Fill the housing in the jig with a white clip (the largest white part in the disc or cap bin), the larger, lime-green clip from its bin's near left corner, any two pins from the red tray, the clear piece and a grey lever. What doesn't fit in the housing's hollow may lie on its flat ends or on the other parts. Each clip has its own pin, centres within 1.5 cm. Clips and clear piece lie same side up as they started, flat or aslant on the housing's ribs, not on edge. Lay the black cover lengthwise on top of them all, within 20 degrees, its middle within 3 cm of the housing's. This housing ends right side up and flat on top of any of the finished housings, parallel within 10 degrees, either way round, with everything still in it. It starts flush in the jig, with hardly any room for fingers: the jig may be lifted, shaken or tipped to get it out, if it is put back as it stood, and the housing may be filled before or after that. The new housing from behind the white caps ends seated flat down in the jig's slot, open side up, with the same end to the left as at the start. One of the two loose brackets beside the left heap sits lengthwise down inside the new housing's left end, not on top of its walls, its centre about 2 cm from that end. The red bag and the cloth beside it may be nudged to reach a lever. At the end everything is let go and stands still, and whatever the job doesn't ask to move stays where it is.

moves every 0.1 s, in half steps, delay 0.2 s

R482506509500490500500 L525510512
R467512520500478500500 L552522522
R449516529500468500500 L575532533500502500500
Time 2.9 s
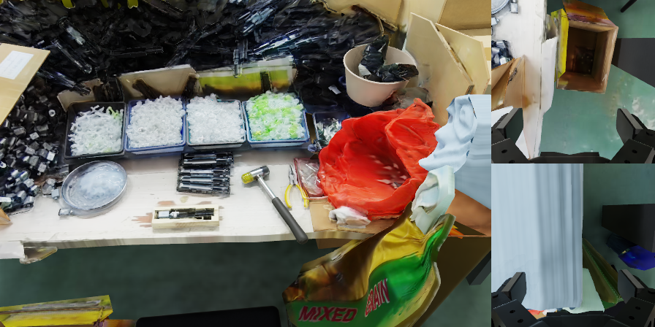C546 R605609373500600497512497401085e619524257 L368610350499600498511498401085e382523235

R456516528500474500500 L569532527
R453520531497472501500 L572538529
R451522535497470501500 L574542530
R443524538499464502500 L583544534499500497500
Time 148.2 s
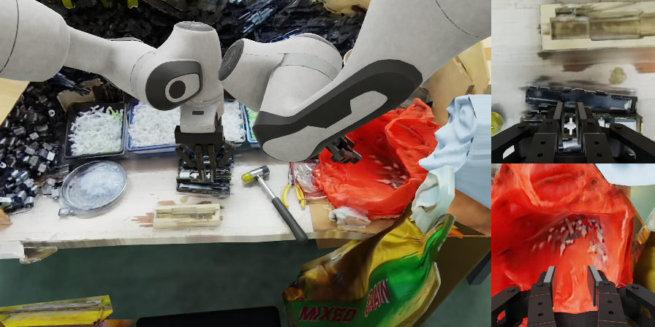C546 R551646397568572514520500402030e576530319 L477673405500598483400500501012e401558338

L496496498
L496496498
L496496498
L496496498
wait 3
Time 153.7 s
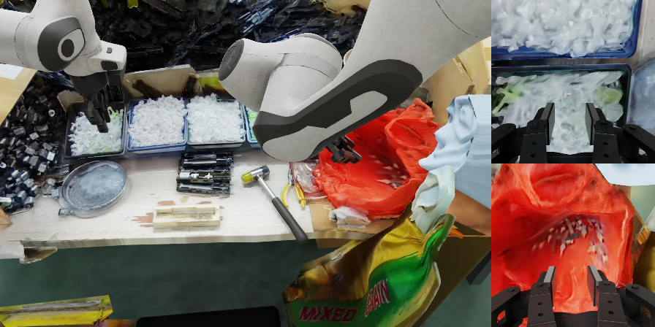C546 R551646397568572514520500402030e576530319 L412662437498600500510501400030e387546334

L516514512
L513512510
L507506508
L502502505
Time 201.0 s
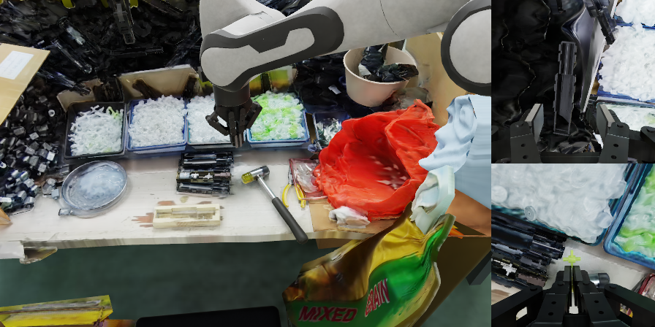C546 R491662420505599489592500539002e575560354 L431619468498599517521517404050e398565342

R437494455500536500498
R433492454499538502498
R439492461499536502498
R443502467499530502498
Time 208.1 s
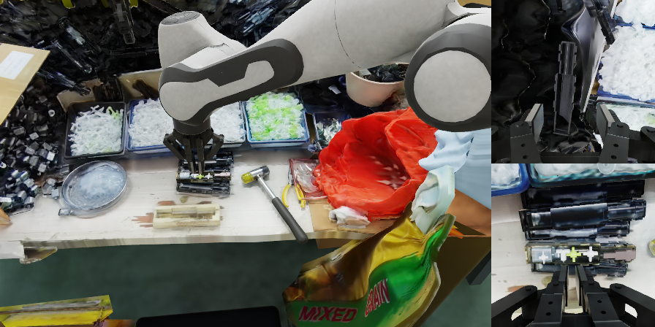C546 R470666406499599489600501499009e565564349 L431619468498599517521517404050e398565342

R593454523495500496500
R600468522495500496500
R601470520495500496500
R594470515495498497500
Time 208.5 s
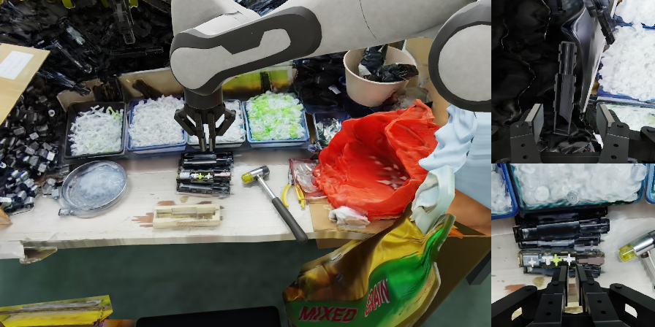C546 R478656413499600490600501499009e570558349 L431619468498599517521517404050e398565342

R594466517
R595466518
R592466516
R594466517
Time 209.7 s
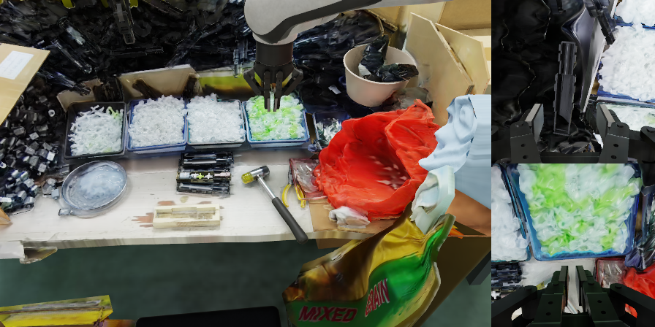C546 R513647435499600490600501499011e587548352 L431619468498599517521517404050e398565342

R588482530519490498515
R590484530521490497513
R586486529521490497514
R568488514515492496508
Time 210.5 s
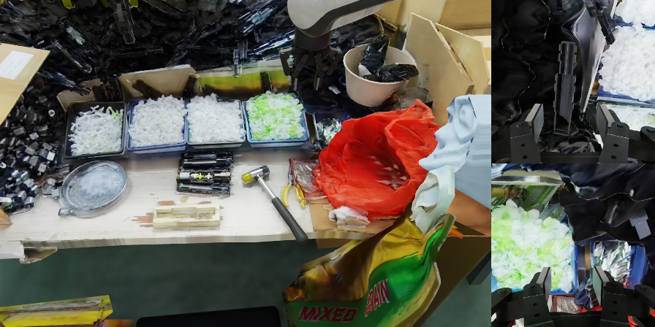C546 R532643448497600504600502506040e594542350 L431619468498599517521517404050e398565342

R541492501509496495500
R540492499508496497500
R537492497506496496500
R535492496506496496500
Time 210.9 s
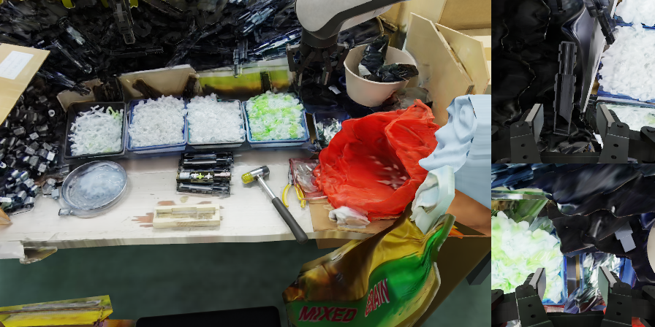C546 R536643452497600509600502508050e596541349 L431619468498599517521517404050e398565342

R533494495506498496500
R531494495506498496500
R527494490504498495500
R522494486
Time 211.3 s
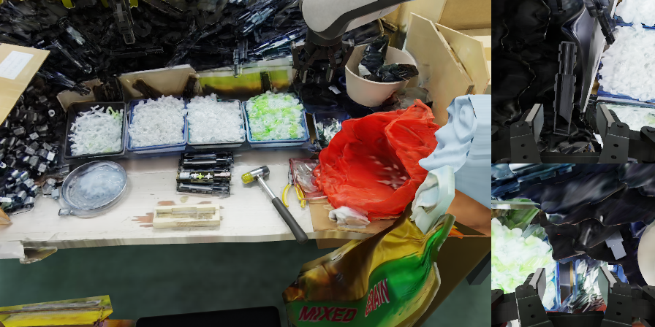C546 R539642454497599512600502509050e597540349 L431619468498599517521517404050e398565342

R519494482
R519496482
R519496482
R516496485
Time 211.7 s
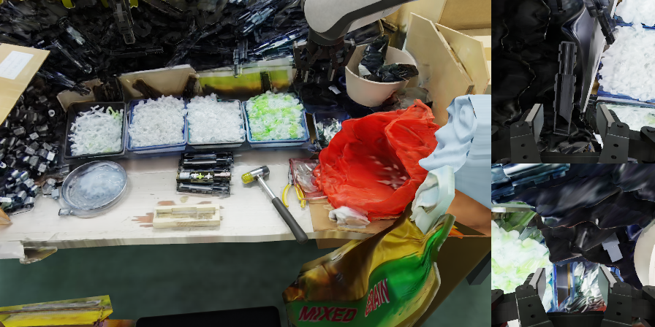C546 R539642454497599513600502510050e597540349 L431619468498599517521517404050e398565342

R512496488
R505498494
hold
hold
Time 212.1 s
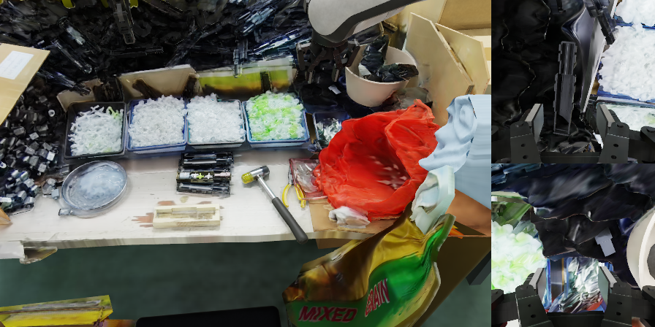C546 R542642452499599514599500511050e598538347 L431619468498599517521517404050e398565342

R497502503
R497502503
R497502503
R497502503
R497502503
R497502503
R497502503
R497502503
R501504503500498485492
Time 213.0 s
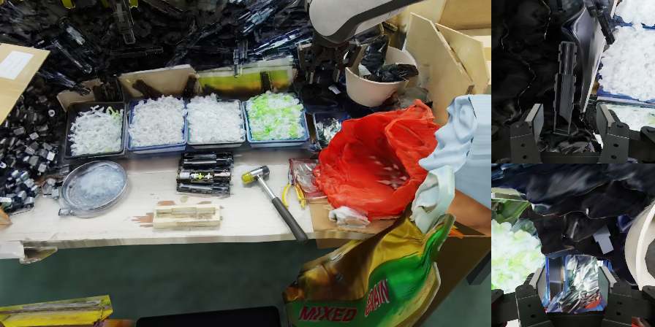C546 R542641452499599514599500511050e598537347 L431619468498599517521517404050e398565342

R505506503501494470492
R506508501500492456486
R504510500500490452492
R504508502502490448487
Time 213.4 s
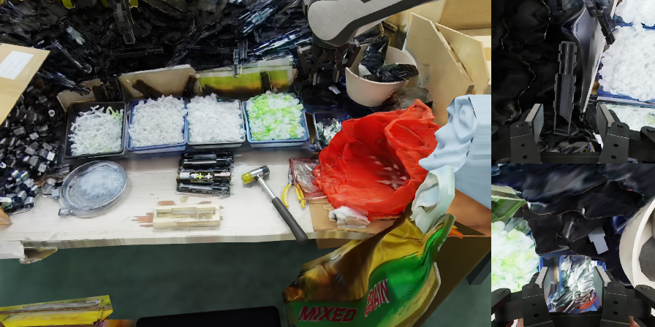C546 R543642452506599515599492512040e597538347 L431619468498599517521517404050e398565342

R509508504502492448493
R513506506503492446484
R514506509501492445490
R514504509501492445483
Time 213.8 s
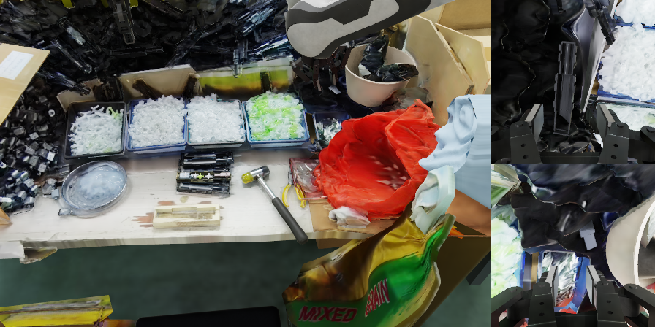C546 R544643450530594518593467518027e589541347 L431619468498599517521517404050e398565342

R511504510503492446492
R511504510503492446483
R511502510503492446491
R515506511501496459493
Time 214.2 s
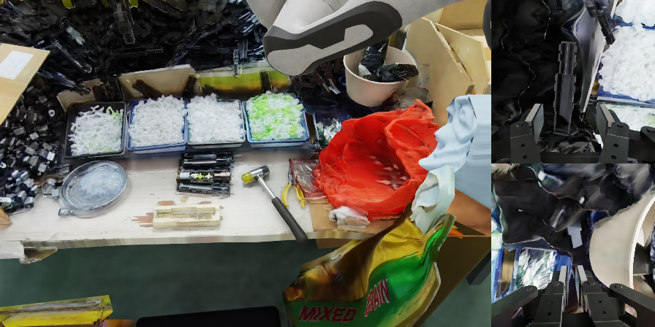C546 R546645450552583522580444522008e582547348 L431619468498599517521517404050e398565342

R517510515502498472500
R523510517501502483500
R527506519501504489500
R526502516499504493499
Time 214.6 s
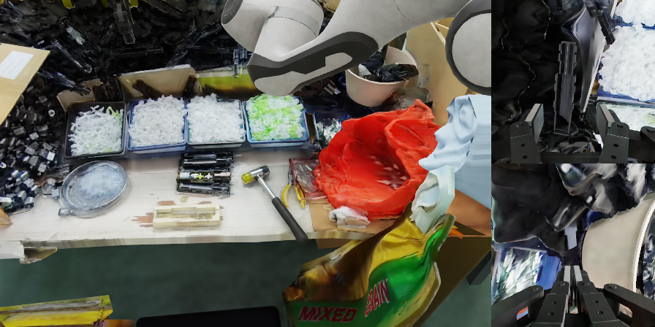C546 R548648450565572525568431525001e576553349 L431619468498599517521517404050e398565342

R515498511500502496499
R512498508
R512502508
R514506509
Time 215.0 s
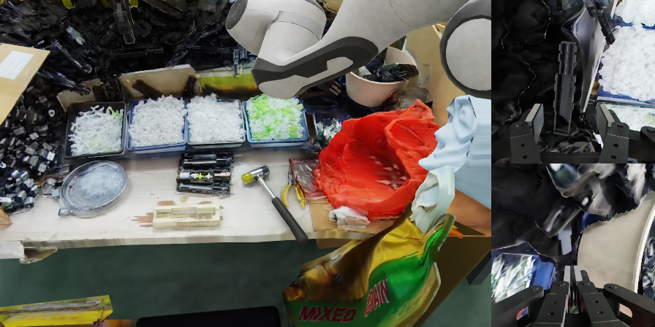C546 R551649452567570525566429524001e575554350 L431619468498599517521517404050e398565342

R516508508
R515506507
R511504505
R507500503
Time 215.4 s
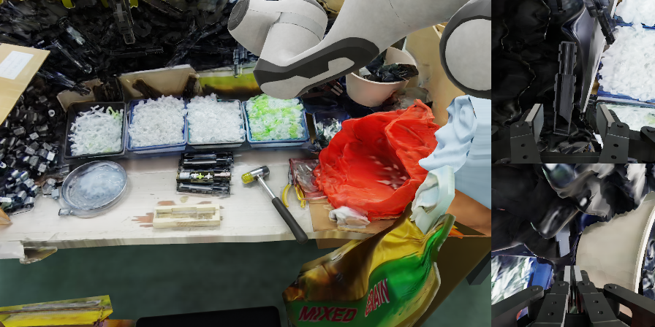C546 R552650452567570524566429524001e576554351 L431619468498599517521517404050e398565342

R505498503
R504498502
R504498502
hold
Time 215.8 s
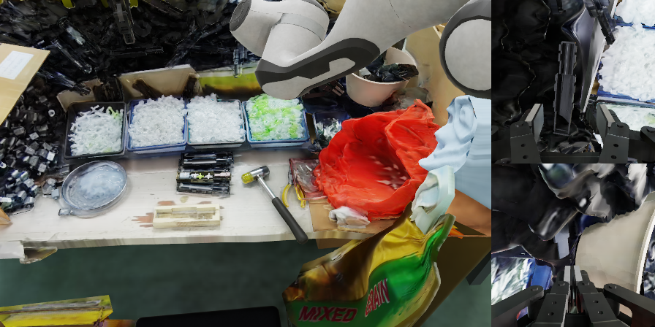C546 R553651453567570524566429524001e576555351 L431619468498599517521517404050e398565342

hold
hold
hold
hold
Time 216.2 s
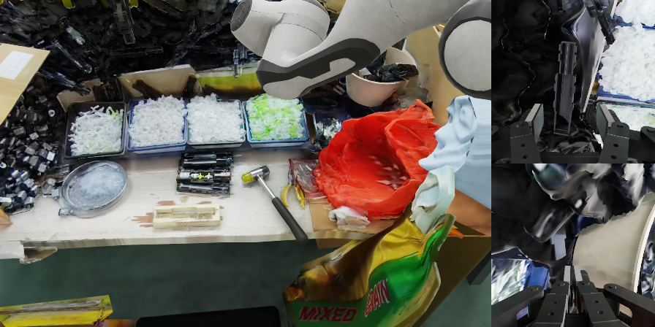C546 R553650453567570525566428523001e576555351 L431619468498599517521517404050e398565342

hold
hold
hold
hold
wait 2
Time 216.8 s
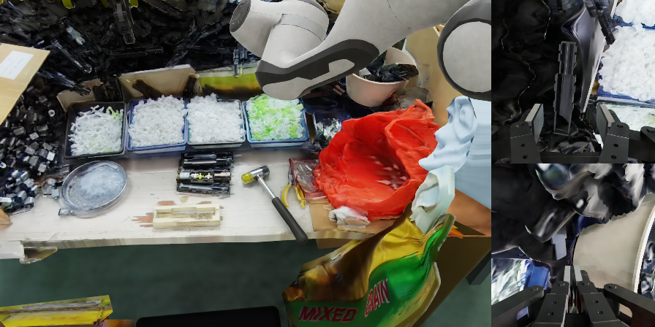C546 R553650453568569525565428524001e575555351 L431619468498599517521517404050e398565342

R500504500
R502506501
R504510502
R505510503
R505512503
R505512504
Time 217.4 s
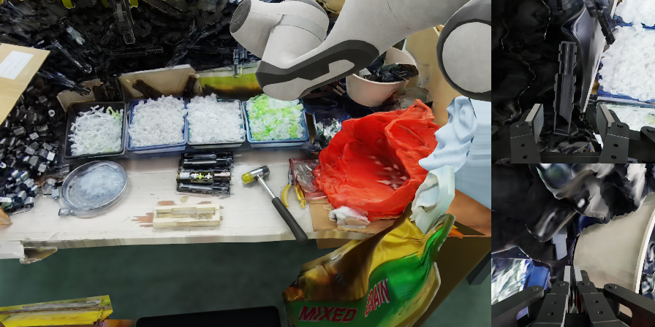C546 R554651453568569525565428524001e575555351 L431619468498599517521517404050e398565342

R505512503
R505512503
R505512503
R505512503
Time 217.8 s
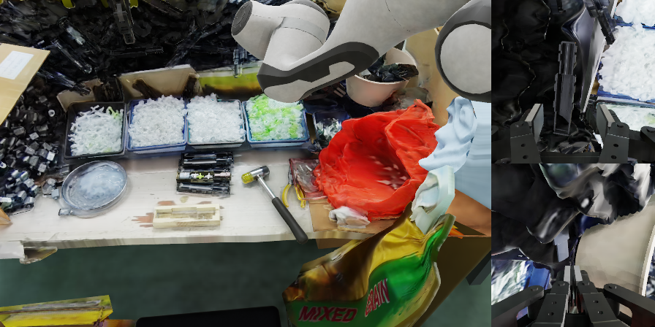C546 R554652453568569525565428524001e575555351 L431619468498599517521517404050e398565342

R505510503
R504506502
R501504503
hold
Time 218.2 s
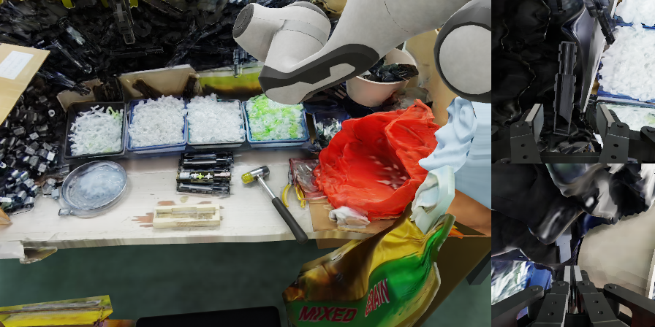C546 R555653454568569524565428525001e575556351 L431619468498599517521517404050e398565342

hold
hold
hold
hold
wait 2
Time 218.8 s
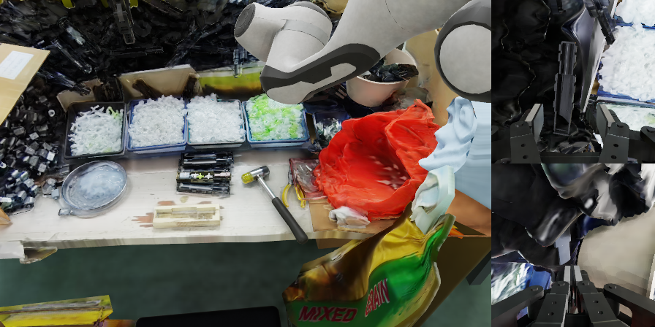C546 R555654454568569525565428524001e575556352 L431619468498599517521517404050e398565342

hold
hold
hold
hold
hold
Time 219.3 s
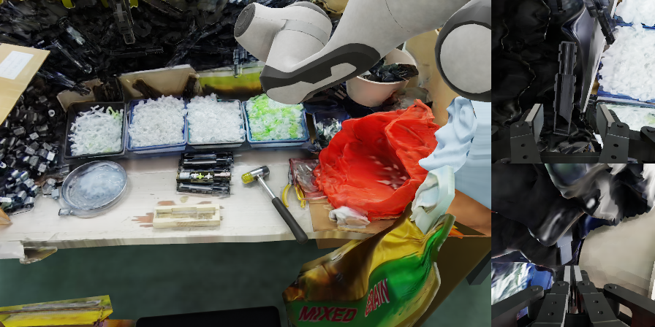C546 R555654454567570524565428525001e576556352 L431619468498599517521517404050e398565342

R501500503
R501500507
R497500505501504498499
R490500507501506498499
R487500505499510497499
R483498503499512497499
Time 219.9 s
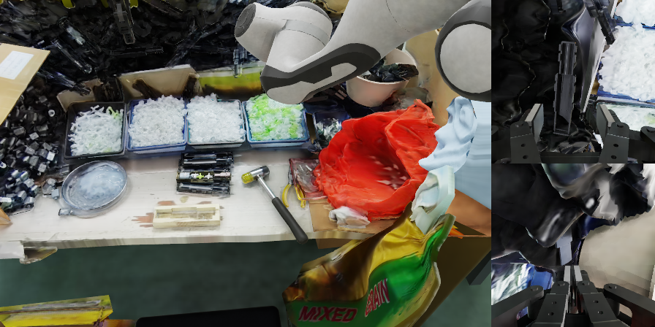C546 R555654454567570524566428524001e576556352 L431619468498599517521517404050e398565342

R481498502498514499499
R479496502497516501499
R478496501497516501499
R477496502497516501499
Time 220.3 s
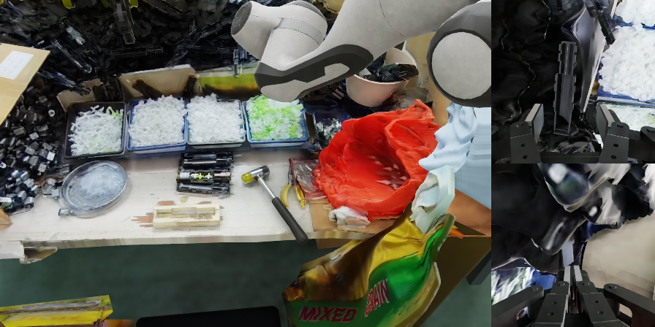C546 R554655455568570522567429521001e575559353 L431619468498599517521517404050e398565342

R481496502498512499499
R485496500499508497499
R490498498
R491496496
